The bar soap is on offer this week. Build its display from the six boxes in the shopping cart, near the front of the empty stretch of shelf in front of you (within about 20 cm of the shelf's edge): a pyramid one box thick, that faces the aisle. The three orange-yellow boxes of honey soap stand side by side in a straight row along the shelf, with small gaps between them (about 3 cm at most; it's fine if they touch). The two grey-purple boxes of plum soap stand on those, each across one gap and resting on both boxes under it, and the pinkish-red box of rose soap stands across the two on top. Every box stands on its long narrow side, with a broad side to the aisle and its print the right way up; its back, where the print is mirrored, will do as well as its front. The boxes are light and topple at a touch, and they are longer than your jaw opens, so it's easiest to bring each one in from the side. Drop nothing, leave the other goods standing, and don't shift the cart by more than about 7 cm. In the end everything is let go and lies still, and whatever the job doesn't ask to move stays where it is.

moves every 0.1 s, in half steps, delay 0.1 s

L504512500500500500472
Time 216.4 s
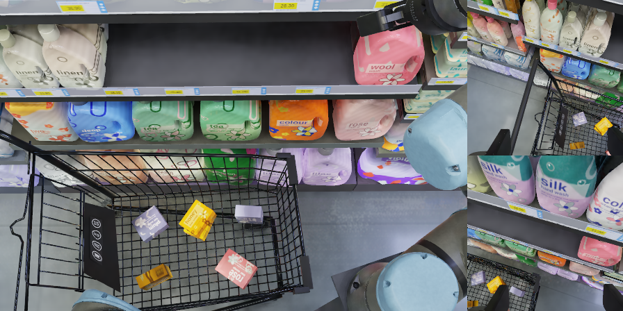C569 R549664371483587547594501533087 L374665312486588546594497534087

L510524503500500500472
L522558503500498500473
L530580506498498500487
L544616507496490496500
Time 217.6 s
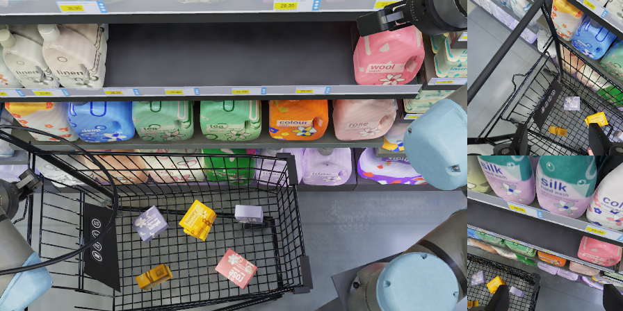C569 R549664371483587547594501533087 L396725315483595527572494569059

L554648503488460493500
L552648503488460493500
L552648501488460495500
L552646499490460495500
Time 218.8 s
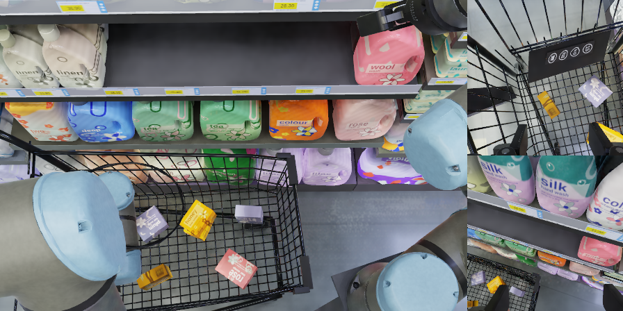C569 R549664371483587547594501533087 L423807315479597491501509600059

L540648495492460505500
L537650492492460507500
L535650492492460507500
L531650492491460509500
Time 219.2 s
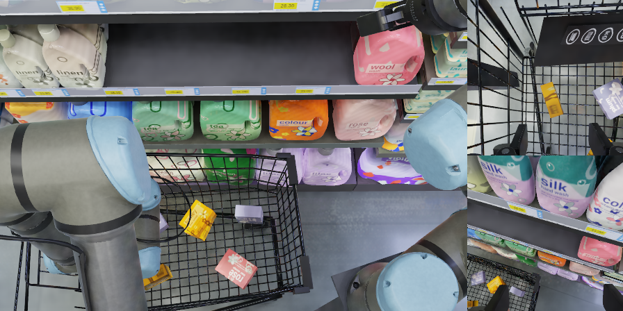C569 R549664371483587547594501533087 L430834314478596481476514596059

L527650490491460509500
L519650487493466510500
L513652483496474508500
L503634484498484504500
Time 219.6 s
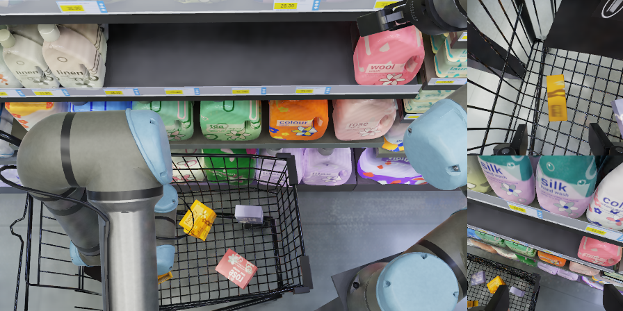C569 R549664371483587547594501533087 L433861312478594473456516589059

L497616484500492502500
L493578488
L493554490
L494524496
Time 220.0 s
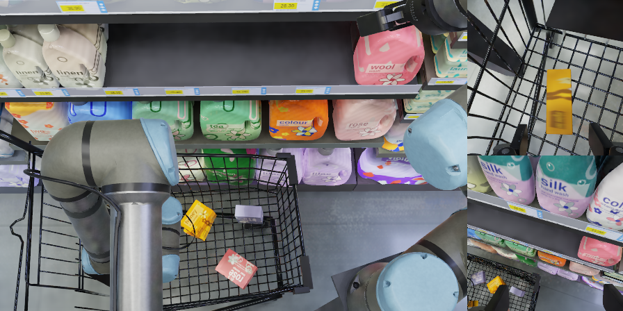C569 R549664371483587547594501533087 L432874310478594472454515588059

L496512498
hold
hold
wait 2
R498506500500500500474 L496510498
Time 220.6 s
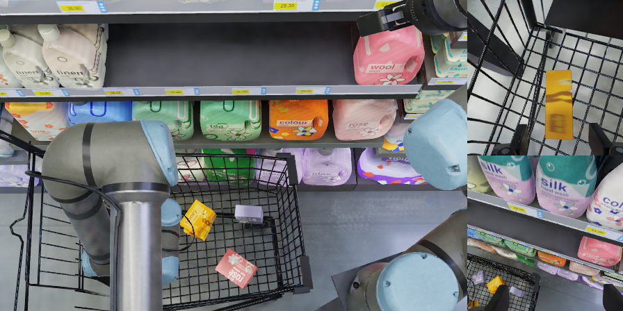C569 R549664371483587547594501533087 L432876309478594472454515588059

R496512500500500500474 L494518498
R490528501500500500475 L487542491500504502500
R484540501500500502491 L481558485500508504500
R476560502498500506500 L477566483500508504500
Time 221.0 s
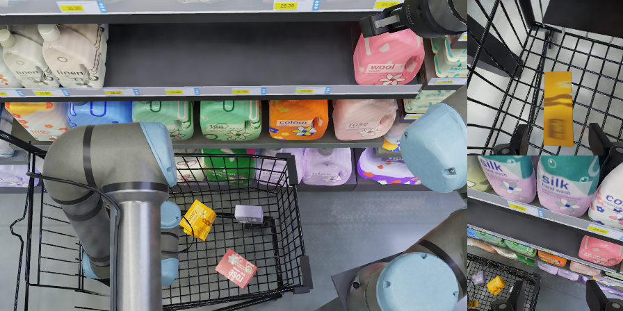C569 R547668371483587546594501533061 L430882308476593473456515589059

R472572502495500510500 L479562485
R466588504491502519500 L483552489
R462596504486502525500 L487546491
R458600501482504531500 L490532495
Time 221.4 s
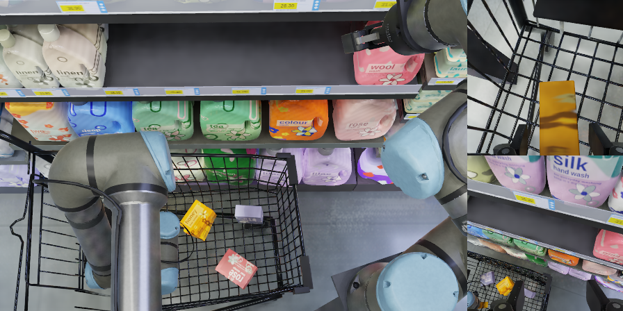C569 R541682372474587543594512532061 L427892305475593473458514589059

R456600501482502531500 L492528496
R458600499480504531500 L496514498500500502460
R458600501480502529500 L498506500500500502460
R456600499478504527500 L500498502500500500460
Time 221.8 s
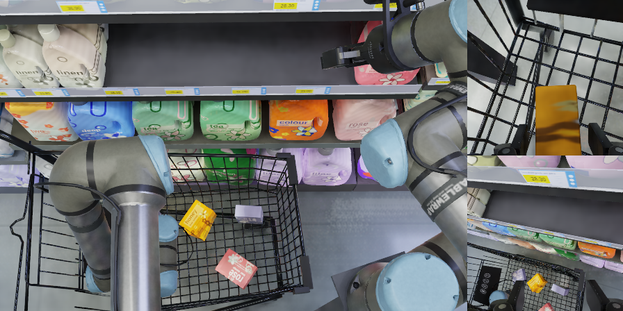C569 R534700372458585533590534528061 L426895305474593473457514589044

R456600499478502527500 L500498502500500500460
R454600497476504527500 L502496502500500500463
R456598497474502526500 L502496502500500500463
R454598495474502524500 L504486504500500500463
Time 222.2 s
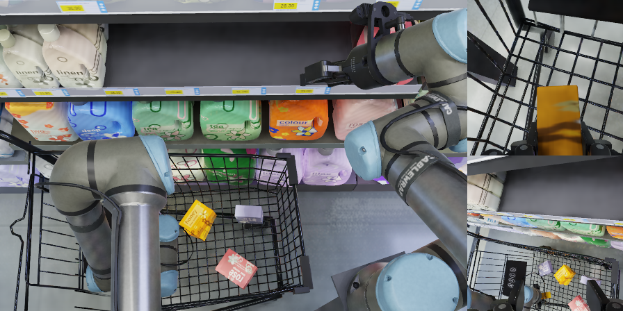C569 R525718371444580522583552520061 L426895305474593473457514589037

R454596495474502524500 L504478502
R452596493475504522500 L508444506
R452594493473504522500 L511420509502502498490
R450594491473502520500 L523390523518504495490
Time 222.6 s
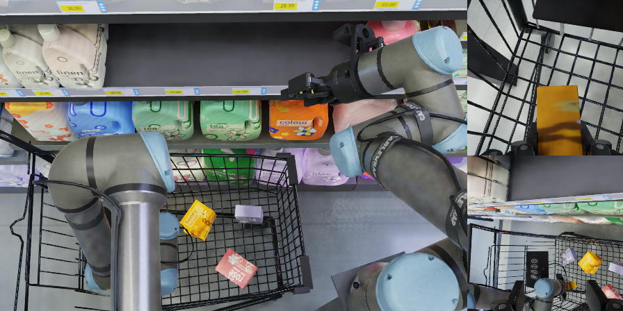C569 R517735371433574511575566509061 L427887306475593473457514589037

R450594491475502520500 L528382536533506492490
R448592491475502520500 L535374550551508489490
R448590491473502520500 L536376560557508486490
R446588491473500518500 L540376569563508484490
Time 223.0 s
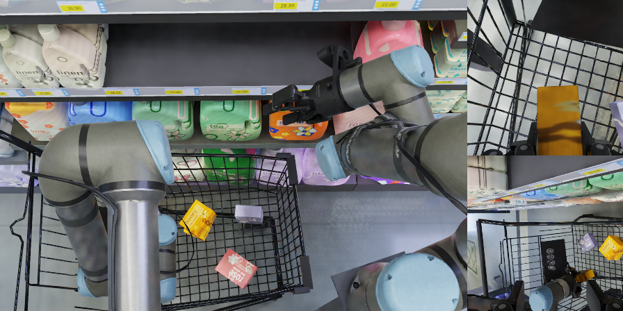C569 R507752369424565500565576497061 L433865314480598500462492592037

R444586491473500518500 L541376575561508484490
R441584488475500518500 L543376579563508486490
R441582488473500520500 L543378581563508486490
R437578488475500518500 L545378583563508486490
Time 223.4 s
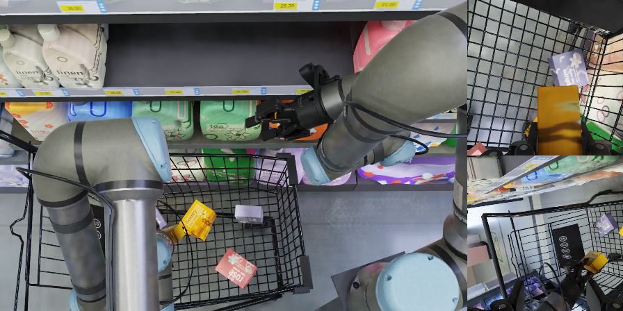C569 R497767367417555490556581484061 L440842328490591539464460584037

R435578488475500518500 L547380579563508484490
R433568488481500513500 L545380581565510484490
R437562488485500509500 L547382579567510482490
R445546489494500506500 L545382583569512482490
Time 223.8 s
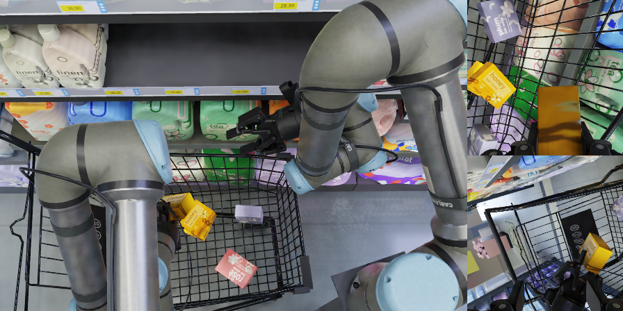C569 R485779365412545484548583473061 L448820343502568573463433564037

R453538489 L545384581569514480490
R468522494 L540394573555514483490
R478514497 L534406564541510487490
R490506499 L525432546518506493490
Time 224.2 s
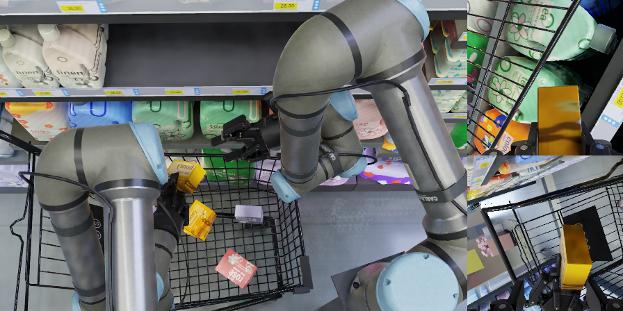C569 R479784364412544483547584472061 L456801357514537592459418540037

R494504498 L518452531510502497490
L509480513
L504492504
hold
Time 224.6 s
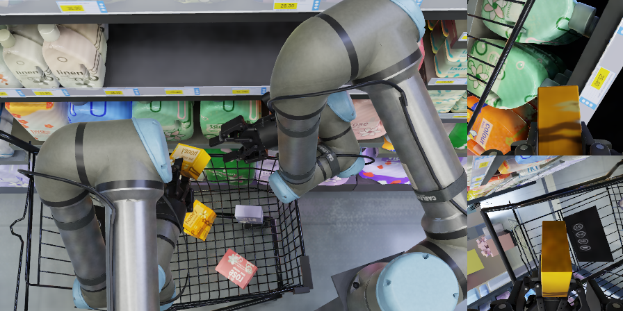C569 R478784364412544483547584472061 L458795360516533593458417537037

hold
R488508499
R476516497
R452528493498502500500
R440534490
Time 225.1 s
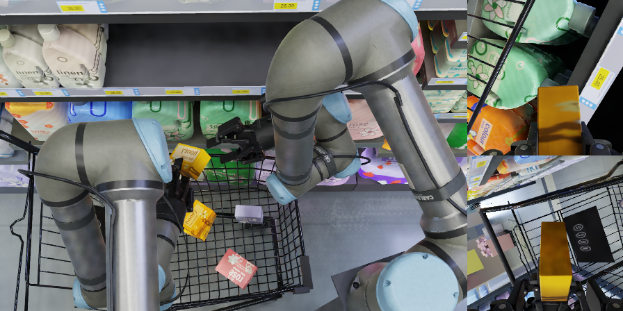C569 R474787363412544483547584472061 L458795360516533593458417537037

R444530491498502500495
R460522494500500500495
R482510497500500500460
R492504500500500500460
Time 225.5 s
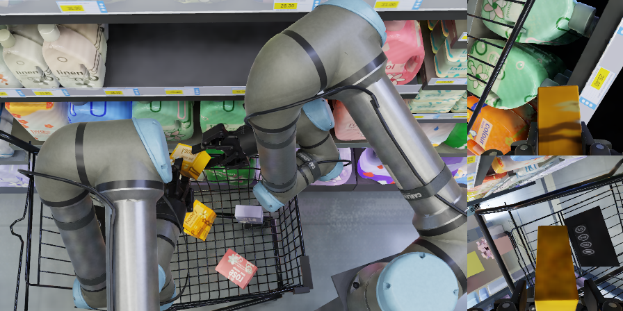C569 R466791362412544484547584471048 L458795360516533593458417537037

R500500500500500500460
R500500500500500500460
R500500500500500500469
R500500500500500500469
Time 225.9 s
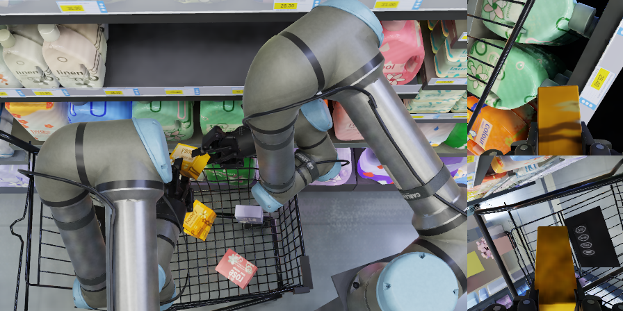C569 R466791362412544484547584471031 L458795360515533593458417536037

R500500500500500500469 L500500500500502500540
L500500500500502500540
L499496490500500500540
L495494480500498500540
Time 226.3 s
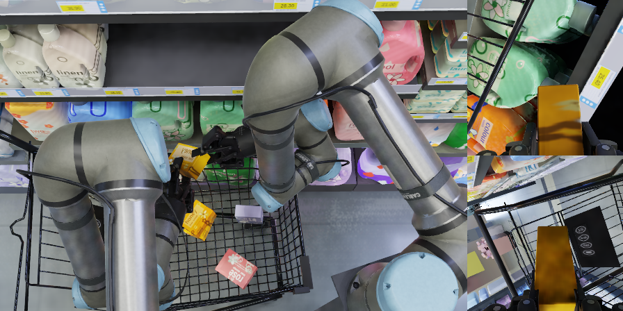C569 R466791362412544484547584471031 L458795360516533593459417537055

R505498512 L494488464498500500531
R508496527 L493488457498500500520
R502476560520492505490 L491492453498500500508
R491456582539484510490 L491498455
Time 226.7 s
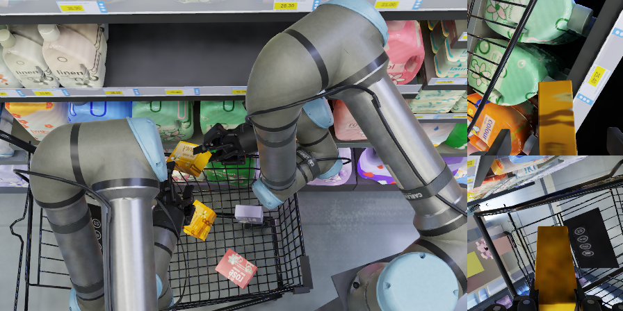C569 R467791366412544484547584473031 L457792354516533593458417537087

R471432604569472516490 L490528461486500497494
R459424610585466517490 L490554469474500494494
R445418615595460518490 L490592475453496487494
R439420614593462518490 L489610477441492482500
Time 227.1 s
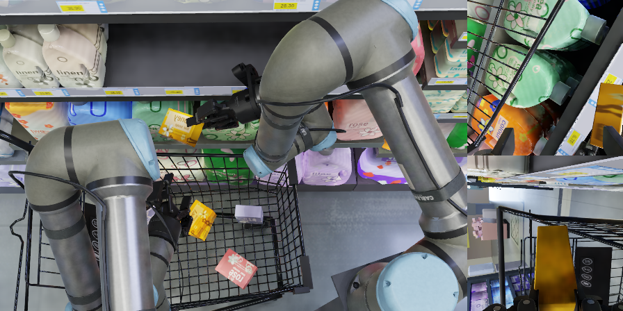C569 R459777387410542487536588532031 L455803347517550585454428551081

R429428616589462518490 L491626481431486478500
R423436615587462517490 L491632487433484478500
R421462613584462509490 L494636496435480478500
R419484609582464505490 L498640502437478480500
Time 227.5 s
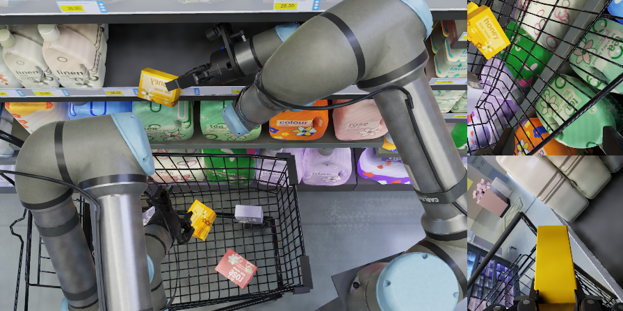C569 R447768405409540487518564575031 L454825345518575563441457568081

R428526594586466495490 L500638508439472482500
R437552582591468490490 L501636508441472486500
R456566561577476483490 L503632510440470490500
R465564552559484482490 L505628510440470492500
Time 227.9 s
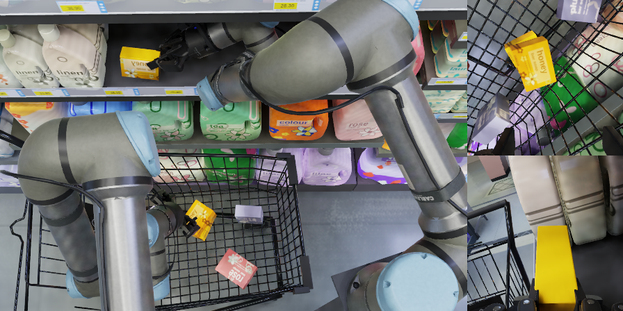C569 R436775421414551494502515599031 L454850346518593533427490567081

R478550533531492488490 L507614510448474495500
R482540525516496493490 L507600508458480497500
R493520512 L508574500476490499500
R498508506 L506552500488496499500
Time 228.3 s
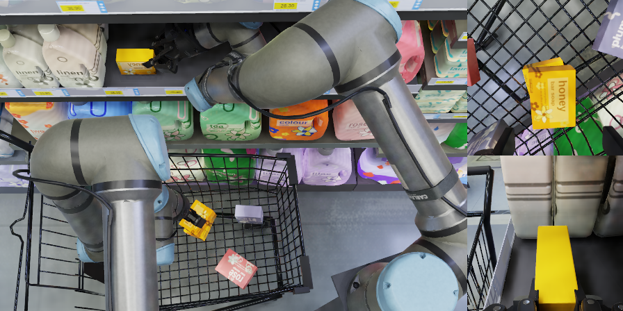C569 R432783426417556499499500600031 L456868348516598509418508556081

L504526496
L502512498
L500502496
hold
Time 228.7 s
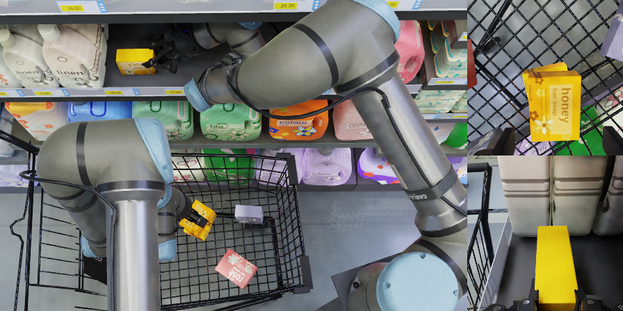C569 R432783426417556499499500600031 L456871348517598508418509557081

hold
R500502500
R500504500
R500504500
R500508500
R500508500
R500508502
R500506502
R498508502
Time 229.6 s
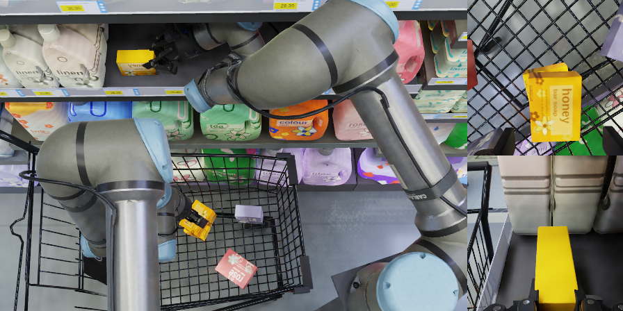C569 R432784426417556499499500600031 L456871348517598508418509557081

R500508500
R500508500
R500500500
hold
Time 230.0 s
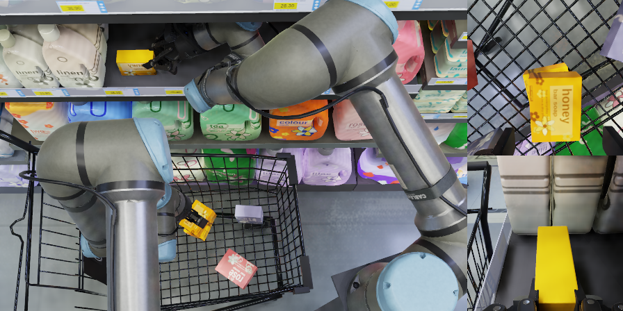C569 R432784426417556499499500600031 L456871348517598508418510556081

hold
hold
hold
R500500500500500500531 L502510500
